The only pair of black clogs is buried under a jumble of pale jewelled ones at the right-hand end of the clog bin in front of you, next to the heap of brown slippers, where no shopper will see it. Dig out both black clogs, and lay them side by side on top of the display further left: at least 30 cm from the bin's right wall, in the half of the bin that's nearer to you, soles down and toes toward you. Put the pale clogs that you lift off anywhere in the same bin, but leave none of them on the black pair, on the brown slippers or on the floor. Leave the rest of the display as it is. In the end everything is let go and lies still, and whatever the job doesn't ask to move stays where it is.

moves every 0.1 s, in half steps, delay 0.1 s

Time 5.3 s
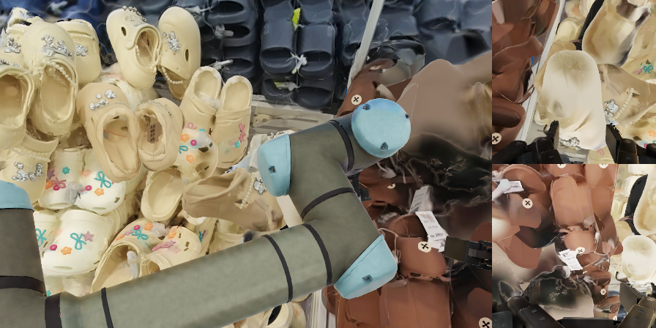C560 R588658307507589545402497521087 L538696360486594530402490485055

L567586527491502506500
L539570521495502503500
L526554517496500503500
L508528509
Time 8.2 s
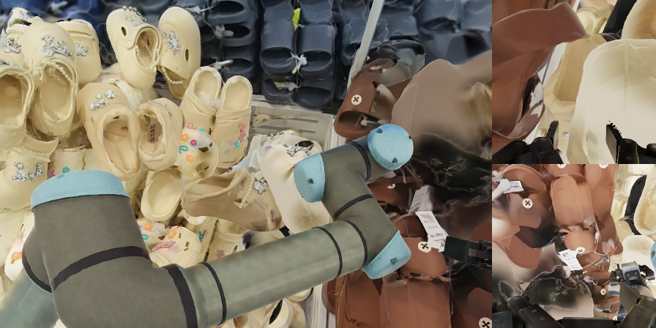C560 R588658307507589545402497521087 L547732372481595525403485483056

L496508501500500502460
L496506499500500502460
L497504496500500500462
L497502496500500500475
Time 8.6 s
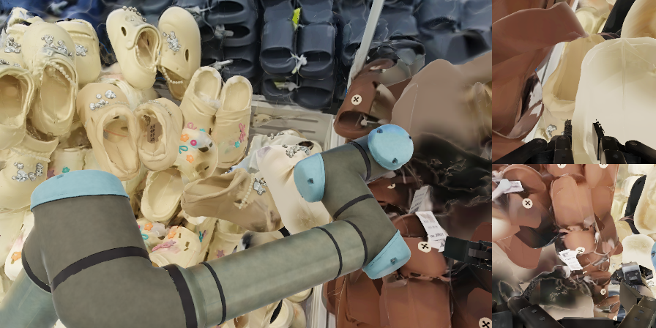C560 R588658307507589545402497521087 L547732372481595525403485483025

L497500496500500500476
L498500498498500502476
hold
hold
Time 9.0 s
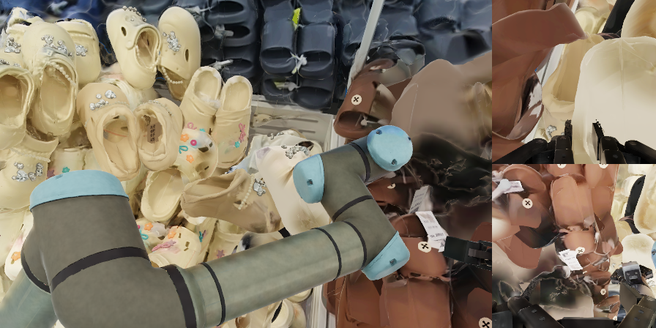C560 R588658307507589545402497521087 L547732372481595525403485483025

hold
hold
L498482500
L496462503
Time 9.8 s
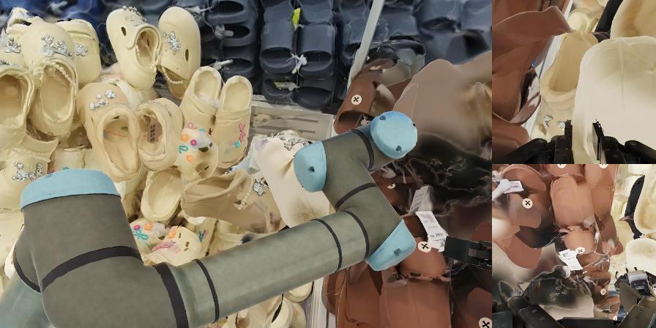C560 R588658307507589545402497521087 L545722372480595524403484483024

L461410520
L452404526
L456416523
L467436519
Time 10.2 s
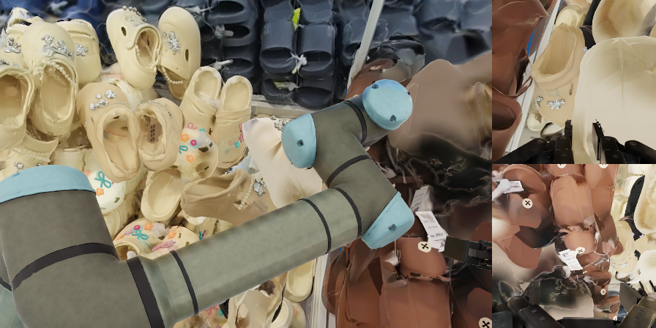C560 R588658307507589545402497521087 L538707376480595524403484483024

L484466509
L493482505
L500494500
L500496500
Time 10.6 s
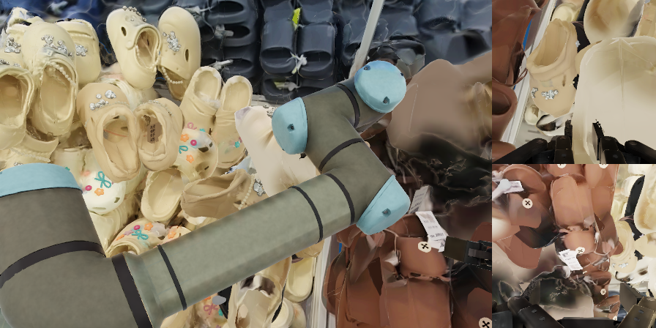C560 R588658307507589545402497521087 L535701378480595524403484483024

L500496500
L500496500
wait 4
L486494511501502496490
L469488520501502494490
L435478544500504488490
L415472556499504486490
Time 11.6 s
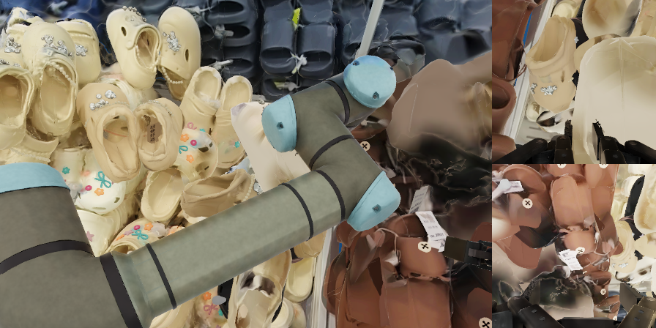C560 R588658307507589545402497521087 L532699380483595525402487484024

L394464570500506480490
L388460573500508480490
L381458579500508478490
L381458579500508480490
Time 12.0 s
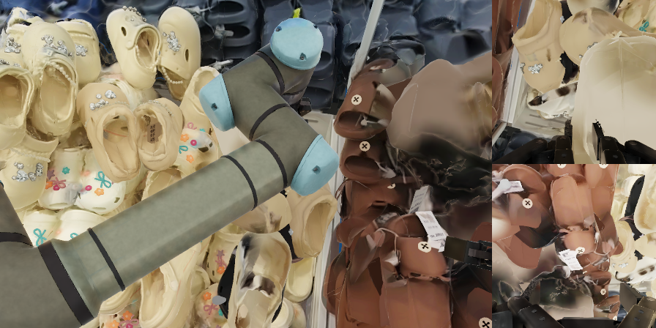C560 R588658307507589545402497521087 L513692393496597526401499488024

L381458577500508478490
L381458577500508480490
L381458577500508478490
L381458579500508480490
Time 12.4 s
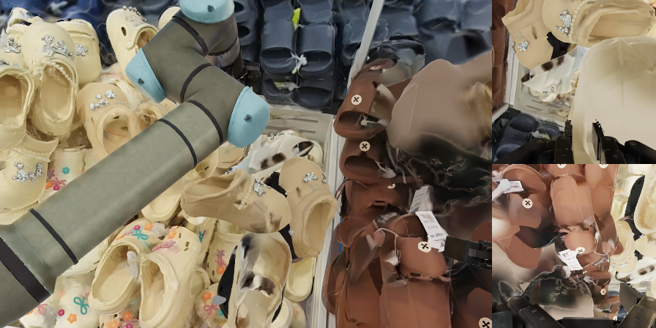C560 R588658307507589545402497521087 L492684407510596525401512493024

L383454579502508477490
L384454580502508477490
L384460580500508478490
L382460581500508478490
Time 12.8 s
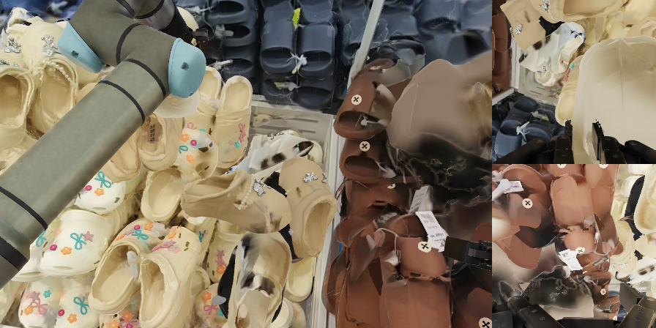C560 R588658307507589545402497521087 L470676421525594525403526498024

L381460579500508480490
L381460579500506480490
L384462580500506480490
L382468581502508477490
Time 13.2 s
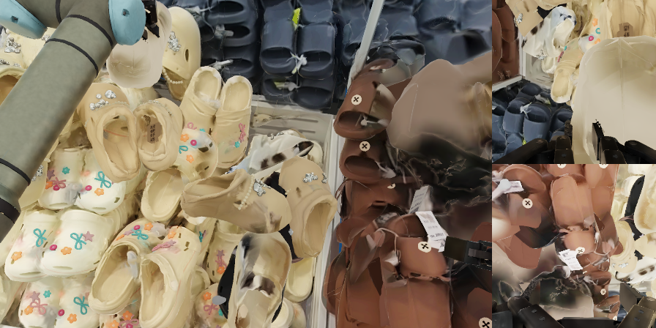C560 R588658307507589545402497521087 L449668435538589524408538502024

L408518561500506482490
L435566544502504487490
L473588518
L487574509
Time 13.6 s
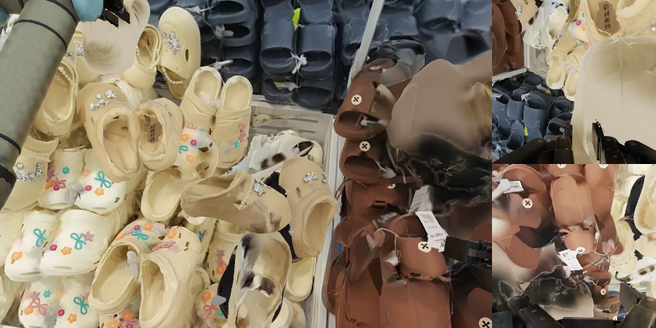C560 R588658307507589545402497521087 L433672445547585523412548505024

L500554500
L500542502
L500536502
L500536500
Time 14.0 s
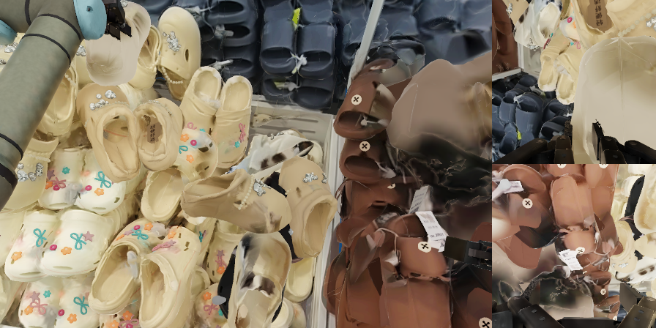C560 R588658307507589545402497521087 L432681446548585523412548506024

L500538500
L500536500
L500524502
L500516500
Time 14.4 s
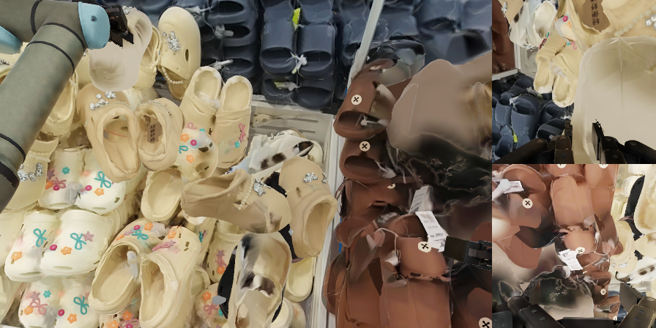C560 R588658307507589545402497521087 L432686446548585523412548506024

L500506500
L500506500
L500504500
L500504500
L500504500
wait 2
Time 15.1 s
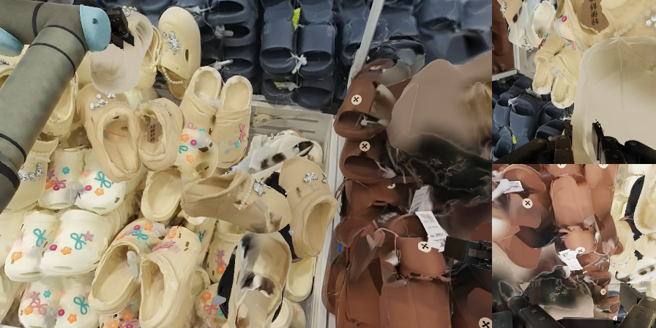C560 R588658307507589545402497521087 L432687446548585523412548506024

hold
hold
L500500500500500500528
L500500500500500500528
L500500500500500500528
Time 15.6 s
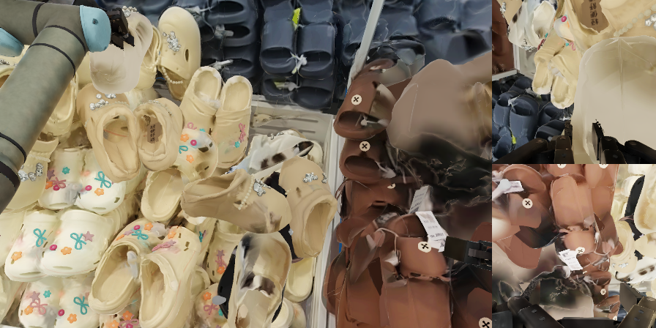C560 R588658307507589545402497521087 L432687446548585523412548506024

L500500500498500500519
L493482495498500500507
L484462493
L480430480496496499500
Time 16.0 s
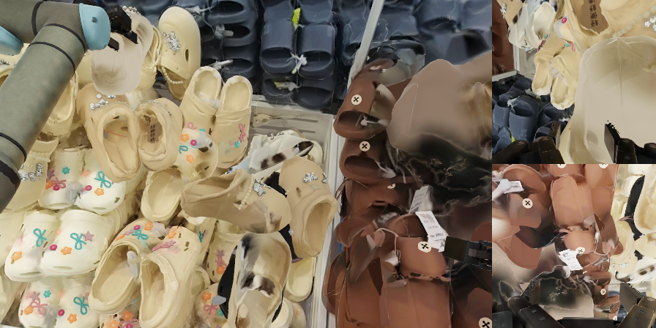C560 R588658307507589545402497521087 L432686446548585522412548505052

L482410469494492499500
L519436433474472501500
L554472405456456503500
L587520387442442504500
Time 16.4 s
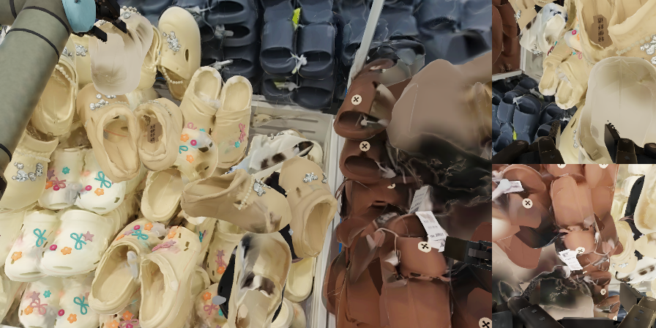C560 R588658307507589545402497521087 L431675438546587518413548491052

L590542388442440506500
L594558387443438511500
L592558388446440515500
L594558389449438518500
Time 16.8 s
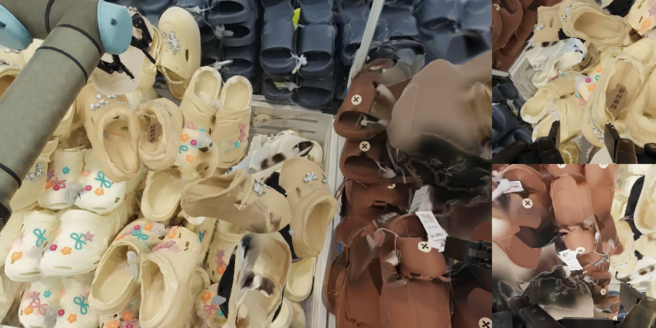C560 R588658307507589545402497521087 L448683417538593501423532444052

L592558390449438520500
L592558390452436524500
L592558388453438528500
L592560388457438531500
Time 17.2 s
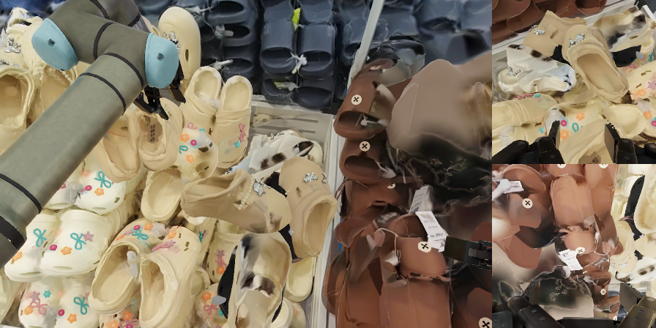C560 R588658307507589545402497521087 L465694397528594483451499413052

L592558388458438535500
L582562398464444534500
L574560410469452531500
L550556435480470520500
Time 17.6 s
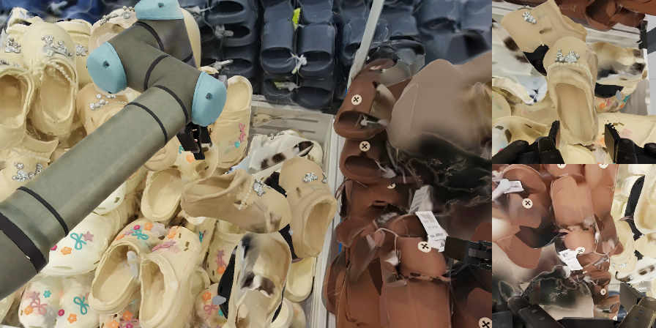C560 R588658307507589545402497521087 L480705378518593468489470405052

L534544454488482513500
L512524479497494505500
L506510491
hold
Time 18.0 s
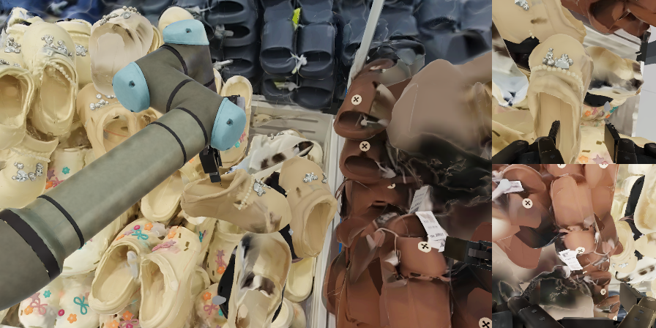C560 R588658307507589545402497521087 L486712371514592463502462407052

hold
hold
L504518491
L507538482
L510564469
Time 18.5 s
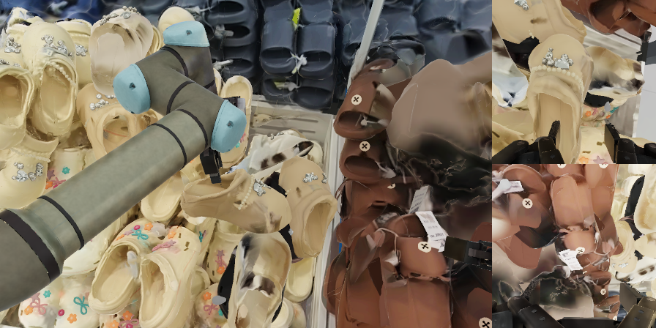C560 R588658307507589545402497521087 L486714370514592463502463407052

L512572467498498500500
L510566469
L510556478
L507544482
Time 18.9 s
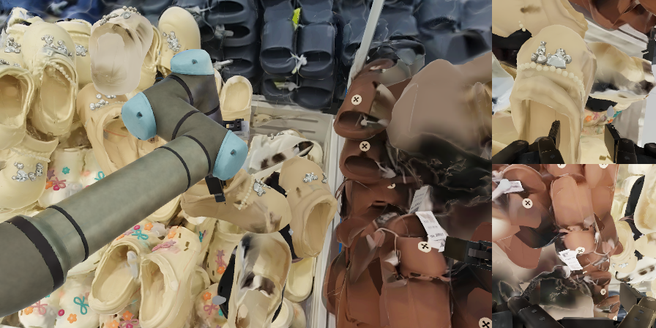C560 R588658307507589545402497521087 L488726365515592463503462407052

L507540484
L504522489
L501512494
L500502498
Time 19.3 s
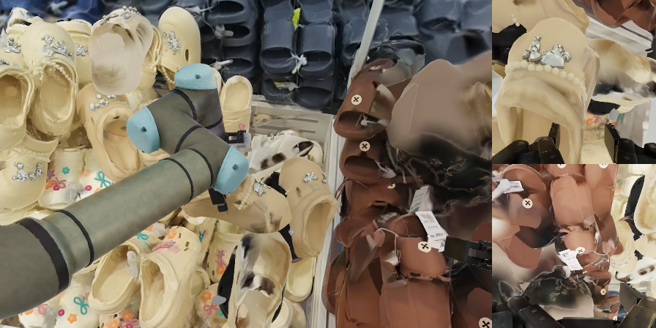C560 R588658307507589545402497521087 L489731362514592463503462407052

hold
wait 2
L500500500500500500460
L500500500500500500460
L500500500500500500460
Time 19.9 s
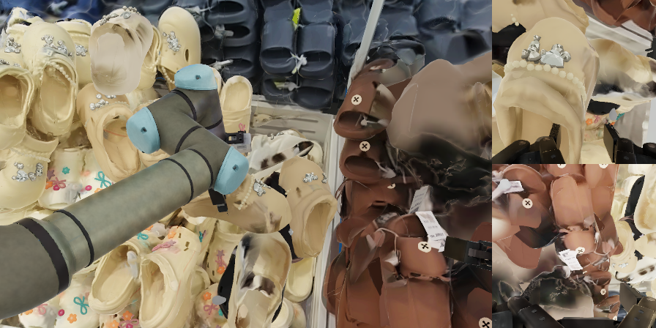C560 R588658307507589545402497521087 L489731362514592463503462408043

L500500500500500500466
L500500500500500500474
L500500500500500500474
L500500500500500500474
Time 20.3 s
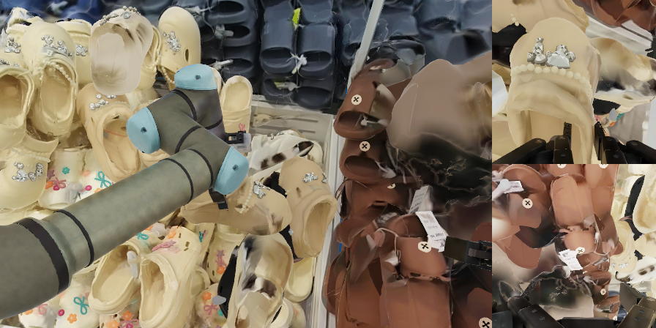C560 R588658307507589545402497521087 L489731362514592463503462408026

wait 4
L500484500
L500468500
L500446502
L501438506
L498432513
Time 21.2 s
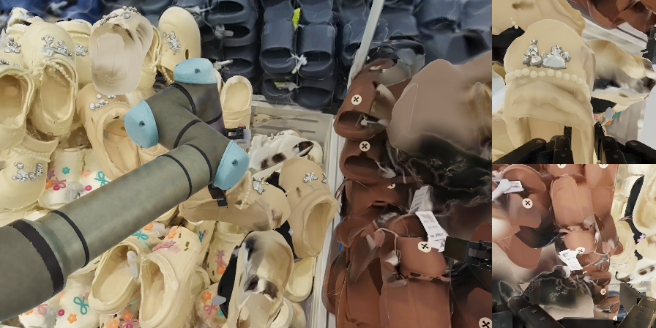C560 R588658307507589545402497521087 L489727362514592462503462408026

L497432517
L494426530
L491420538
L489432539
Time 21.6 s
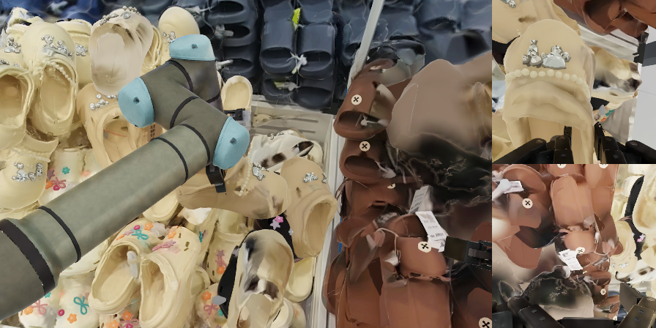C560 R588658307507589545402497521087 L488713366514592463503462408026

L491452528
L495478515
L499490506
hold
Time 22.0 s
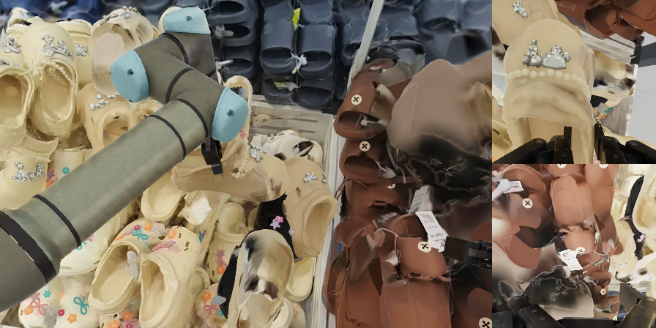C560 R588658307507589545402497521087 L487705370514592463503462408026

hold
L496492519504502497490
L493484536507504496490
L486470572513508495490
L484462591517512494490
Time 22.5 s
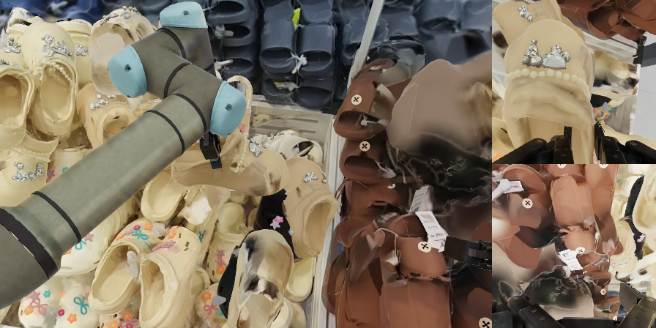C560 R588658307507589545402497521087 L486704374515592465501465406025

L477458619521516492490
L475464629523518491490
L473476642525518493490
L474486644527518494490
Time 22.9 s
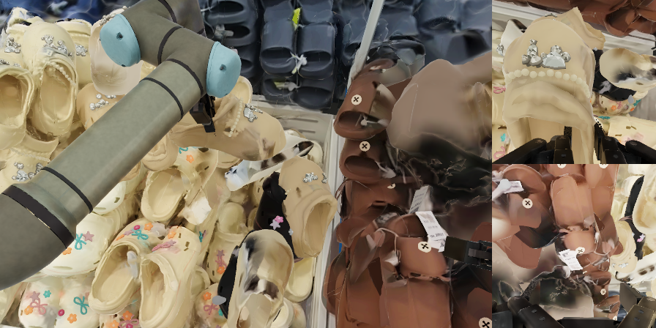C560 R588658307507589545402497521087 L483697395517596476490477403025

L472496644527518494490
L472500644527518494490
L473518642525518495490
L475532640526518497490
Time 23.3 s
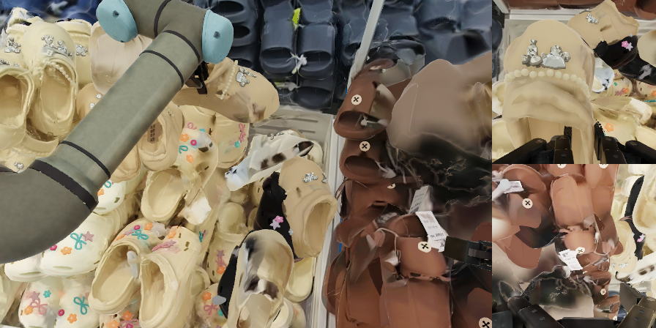C560 R588658307507589545402497521087 L478696421518598490478495403025

L477550617520516498490
L480556596518514498490
L487552558510508500490
L493544536508504500490
